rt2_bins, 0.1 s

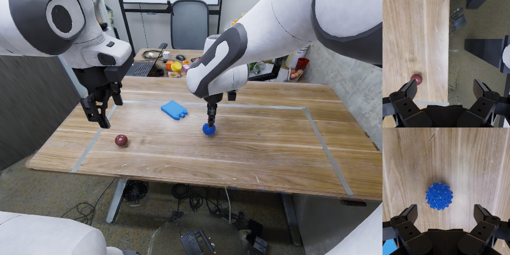R 545 -27 111, -1 1 -100, -100 -1 1, 85. L 328 247 316, 0 1 -100, -100 1 0, 85. Camera -14 -3 641, 68 7 -73, 9 -100 -2

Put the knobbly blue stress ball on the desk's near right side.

0 128 128 128 128 128 128 0 128 128 128 128 128 128 0
